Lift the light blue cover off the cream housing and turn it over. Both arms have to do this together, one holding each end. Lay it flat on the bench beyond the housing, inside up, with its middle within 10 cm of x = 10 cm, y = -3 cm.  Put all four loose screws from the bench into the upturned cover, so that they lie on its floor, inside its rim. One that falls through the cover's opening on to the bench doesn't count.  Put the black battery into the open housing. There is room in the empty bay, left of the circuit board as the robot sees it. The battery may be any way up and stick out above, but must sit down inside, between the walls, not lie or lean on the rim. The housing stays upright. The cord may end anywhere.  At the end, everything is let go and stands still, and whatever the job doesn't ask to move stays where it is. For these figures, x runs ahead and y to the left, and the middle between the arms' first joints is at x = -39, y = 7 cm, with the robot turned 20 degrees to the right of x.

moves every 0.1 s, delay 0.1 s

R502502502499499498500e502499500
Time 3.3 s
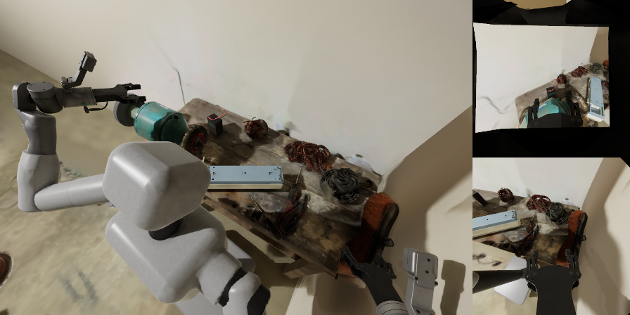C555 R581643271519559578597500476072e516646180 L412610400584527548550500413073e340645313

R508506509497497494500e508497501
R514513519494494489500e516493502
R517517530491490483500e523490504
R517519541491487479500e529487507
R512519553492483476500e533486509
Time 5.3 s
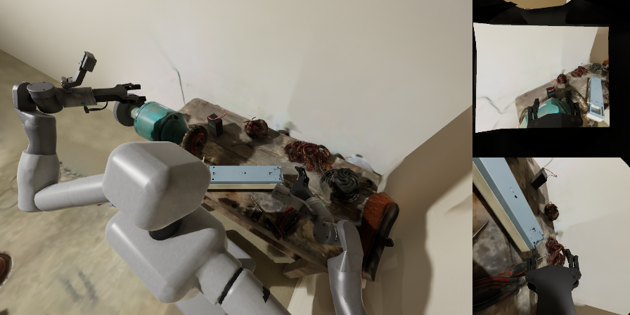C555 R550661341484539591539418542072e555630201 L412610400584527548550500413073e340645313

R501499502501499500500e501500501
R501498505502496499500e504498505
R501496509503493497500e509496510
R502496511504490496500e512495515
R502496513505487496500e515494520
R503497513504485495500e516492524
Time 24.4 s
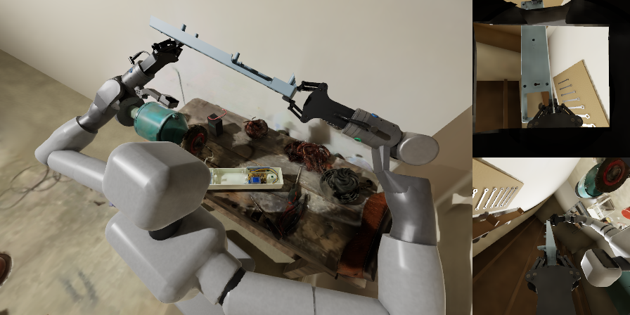C555 R526569344417491556460579454021e570613237 L462560389583445508532558575004e345633347

R507496500516504490490 L503495497516502493497
R507496500516504491490 L502496497516501493497
R507495500516504491490 L502496497517501493497
R506495500516503491490 L502496497517501493497
R506495500517503491490 L501496496516500492497
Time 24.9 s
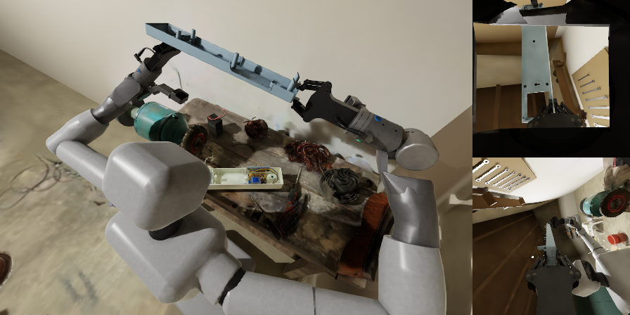C555 R528568344419490558475595482021e570614237 L462556386574434486540526588004e350631356

R507495501517503491490 L501496496516500492497
R506495501517503492490e500498501 L501497497517500493497
R505497502509502496490 L501499500510500496526
R503498500 L502501503502500499526
R502498500 L501501501500500500520
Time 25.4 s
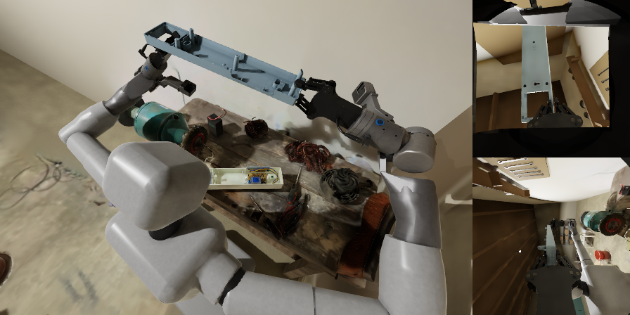C555 R529567344420487558488599505021e570614237 L462554384566432470541500591009e356630364

R502498500 L501501500499500500505
R502499500
R502499500 L501502500
R502499500
R505497499 L497504501
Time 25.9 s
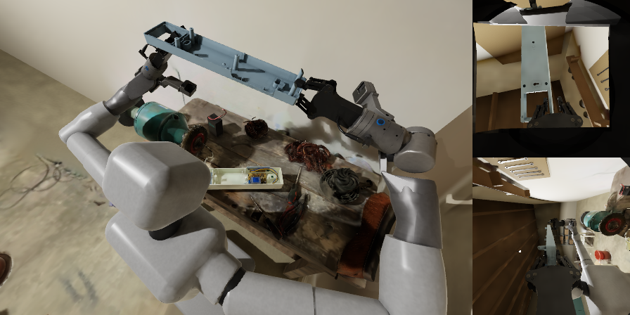C555 R529566344420487558488599505021e570614237 L462554384566431470541500591029e356630364

R508495497 L494506502
R508494496 L493507503
R506494497 L494507503
R505495497 L495506503
R505495497 L495505503
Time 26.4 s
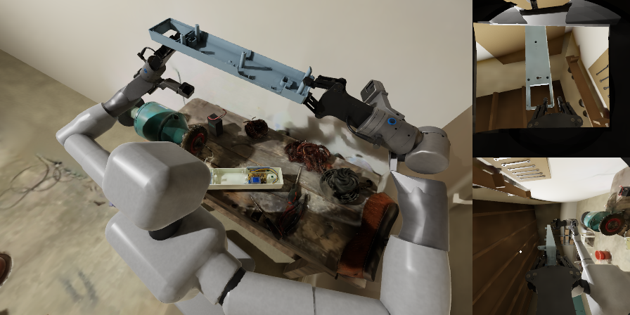C555 R533564343420487558488599505021e570613237 L459557385566431470541500591029e355630362

R505495498 L495505503
R504495498 L495505503
R503496498 L496504503
R502496498 L496503503
R502497498 L496503503
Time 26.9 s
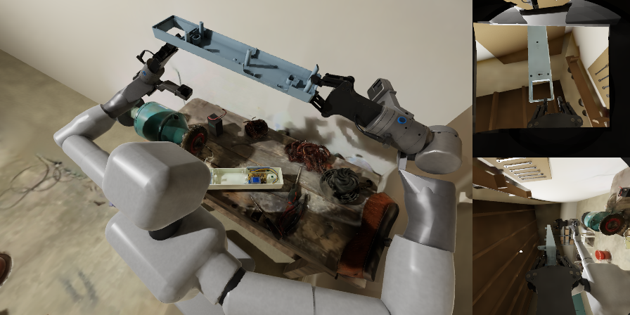C555 R536563342420487558488599505021e570613237 L457559386566431470541500591029e353631361

R502497498 L497502503
R502497498 L497502503
R501497498e501504504 L497502502
R501497499e501504504 L497502502
R502499500 L498502502
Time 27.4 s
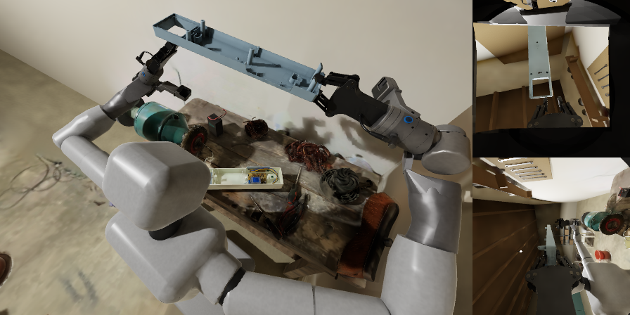C555 R537561341420487558488599506021e570613238 L456560387566431470541500591029e353631360

R502499500 L498502502
R502498499 L497502502
R501498499 L497502502
R501498499 L497502502
R501498499 L497502502
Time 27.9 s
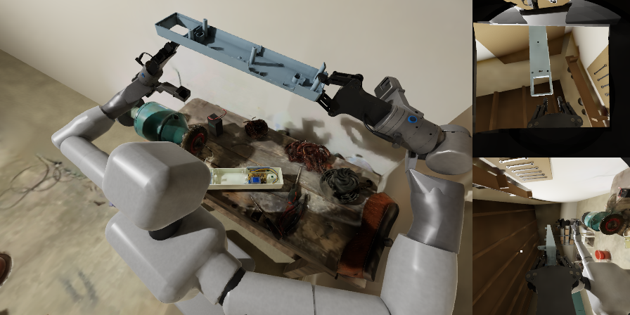C555 R538561340420487558488599505021e570613238 L455561387566431470541500591029e352631359

R501498499 L498501503
R501497499 L498501503
R501497499 L498502502
R500498499 L498501501
hold
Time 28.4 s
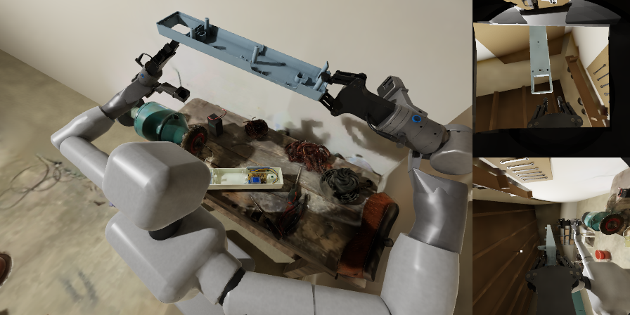C555 R539560340420487558488599505021e570613238 L454562388566431470541500591029e352631359

hold
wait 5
R500514502498502495490e499499497
R504551504490507482490e497498486
R517592501482512470490e495498474
R531607491479514466490e493500467
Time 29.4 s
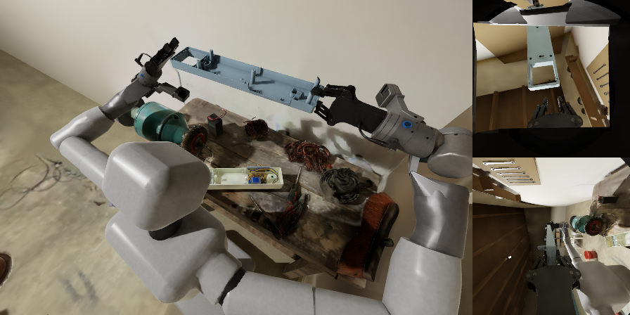C555 R541575341423508564506600496021e570613235 L454562388566431470541500591029e352631359

R537597483479513470490e492503469
R528562484486508481490e495503480
R512524492495503493490e497502491
R503505497
hold
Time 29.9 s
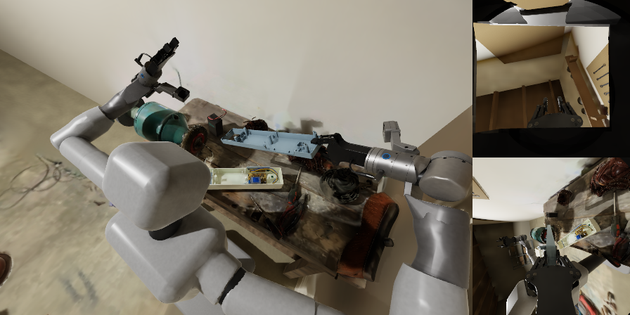C555 R552608336443549567538587469021e567613225 L454562388566431470541500591029e352631359

hold
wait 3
L505502497501502502500e503500504
L519508488504506506500e509499512
L537515474508511511500e518497522
L551523461512516516500e527493530
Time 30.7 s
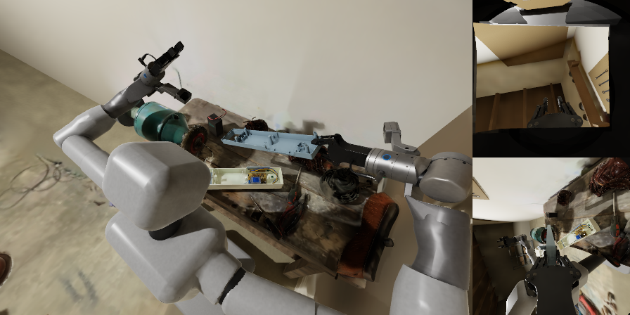C555 R553609336444549567538587469021e567613225 L460565384569437463547499588029e355630362

L561532450516519522500e535486534
L566541443520519527500e542476534
L564551440524517531500e546466530
L559560445528513534500e549456522
L550564457531508536500e549448513
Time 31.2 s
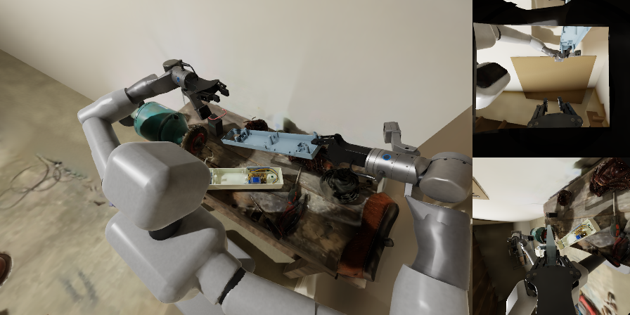C555 R553609336444548567538587469021e567613225 L491588357570492429572502570029e374619377

L539563474533503535500e547444502
L528556491533498532500e542444492
L519546506531494528500e536449485
L512533515527492522500e528457481
L507520516521492515500e520467482
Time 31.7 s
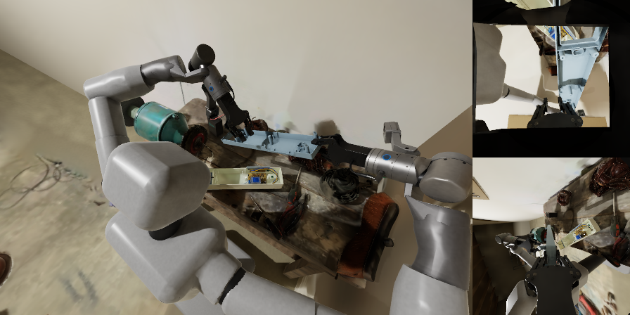C555 R553609336444548567538587469021e567613225 L507617350554563444569505572029e394595377

L503509512513495509500e512480488
L501502505505498503500e505492495
hold
hold
hold
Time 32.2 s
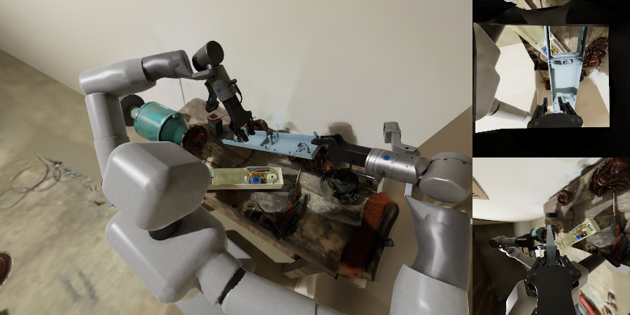C555 R553609336444548567538587469021e567613225 L508622355547579462563500578029e400586372

hold
L503504498501500500496
L504507497
L504509495
L504507495499500501500
L503506495
L503506496
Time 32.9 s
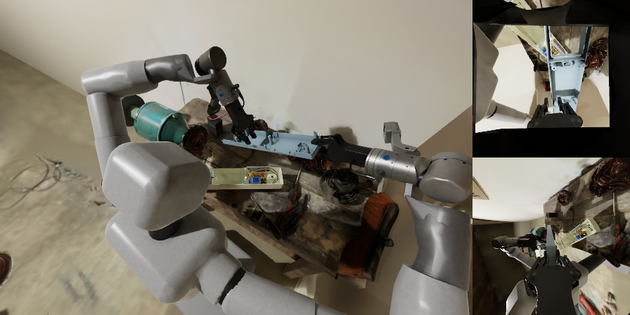C555 R553609336444548567538587469021e567613225 L510625353547580462563500578025e401587372

L503505496
L503504496
L503504497
L502504497
L502504497
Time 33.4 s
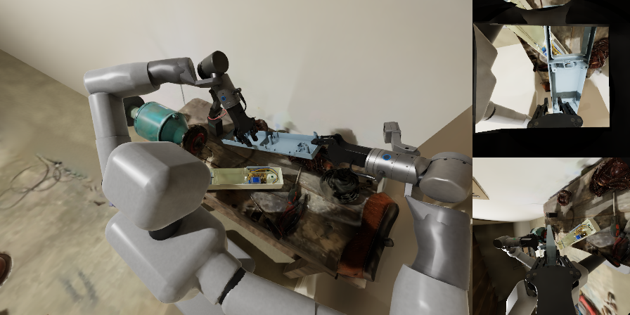C555 R553609336444548567538587469021e567613225 L511627352547580462562500578025e402587373

L502503496e501496497
L502503496500500500500e501496497
L502504499
L502504498
L502504498
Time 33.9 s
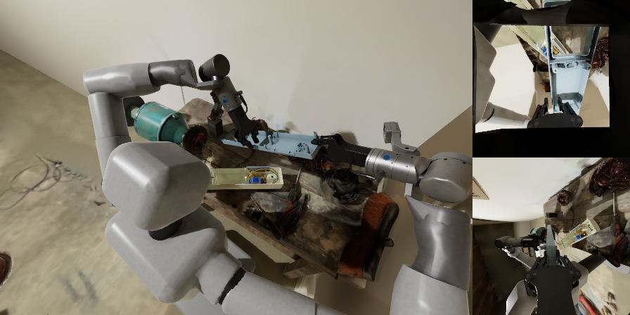C555 R553609336444548567538587469021e567613225 L512629351547580462562500578025e402586372

L501504497
L502504497500500501500
L502504497
L502503498
L501502499500500500475
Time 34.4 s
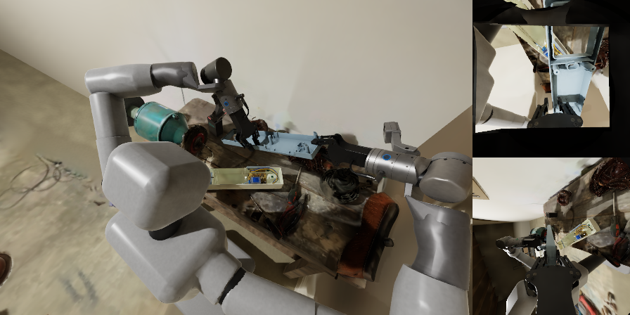C555 R553609336444548567538587469021e567613225 L513630351546580463562501578025e403586373

L500501499500500500475
L500500499500500500487
hold
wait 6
R500500501500500500538
R500500501500500500538
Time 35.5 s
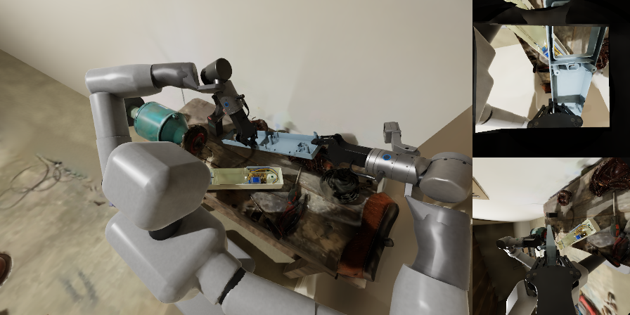C555 R553608336444548567538587469024e567613225 L513631350546580463562501578004e403586373

R500500500500500500532
R500500500500500500512
hold
hold
hold
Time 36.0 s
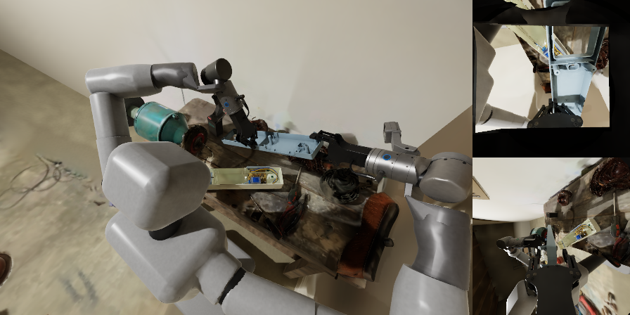C555 R553608336444548567538587469058e567613225 L513631350546580463562501578004e403586373

hold
R514487485503508497500
R527474471506515495500
R519477477506510496500
R504492492502502499500
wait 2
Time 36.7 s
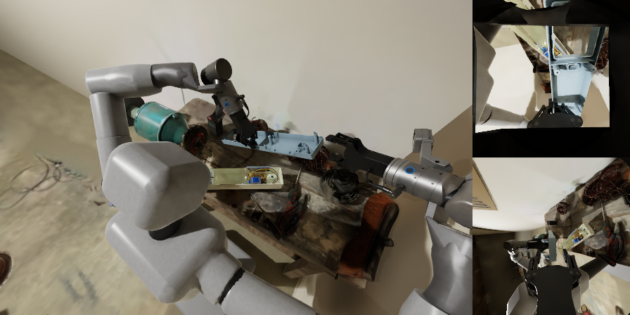C555 R560602328455547576538587469058e565617217 L513631350546580463562501578004e404587373

hold
hold
L505513512502499503497e509500501
L514547541507496511497e531502504
L517586571513494520497e555507505
L510605583518495525498e567514504
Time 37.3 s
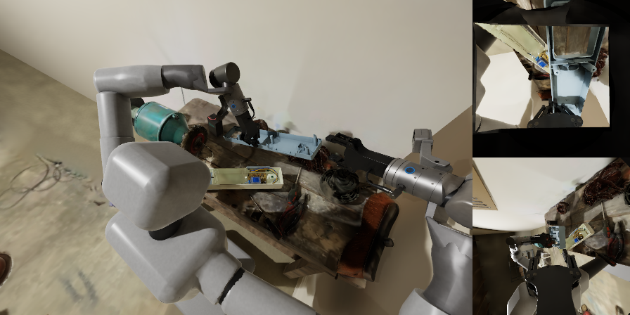C555 R560602328455547576538587469058e565616217 L517643362539587471560499580004e411587373

L499596575519497524498e563519501
L495563548513499517498e542516499
L496526519505500508497e519508499
L499506504
L499501502
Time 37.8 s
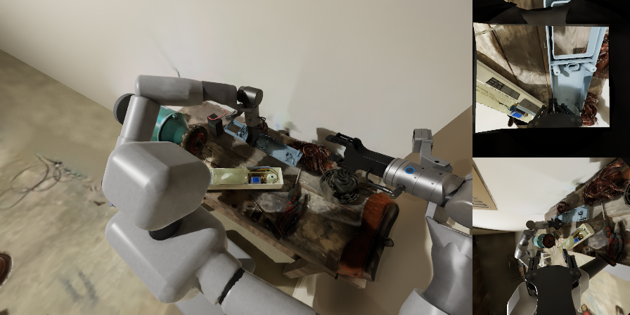C555 R560602328455547576538587469058e565616217 L518675387514599493558498582004e433594374

L499501502
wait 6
L500523501e500512508
L498564502500501500497e501536520
L495575496e500543522
L495543492e500525512
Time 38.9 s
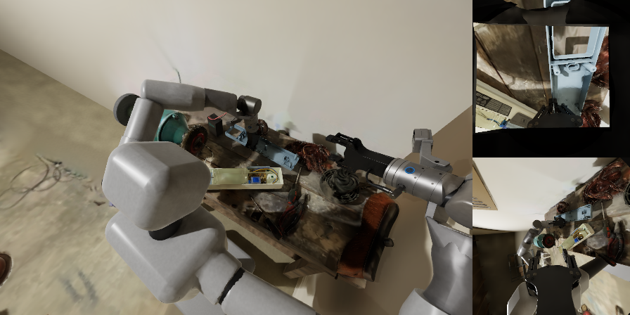C555 R560602328455547576538587469058e565616217 L518690389514599495558496581004e433600377

L500509495
L502498499
hold
hold
hold
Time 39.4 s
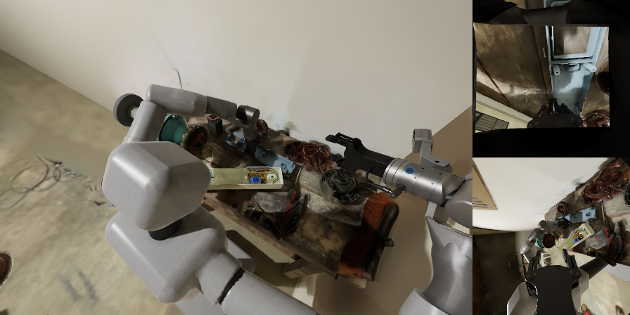C555 R560602328455547576538587469058e565616217 L517697388513599493558498581004e433605380

hold
hold
hold
hold
hold
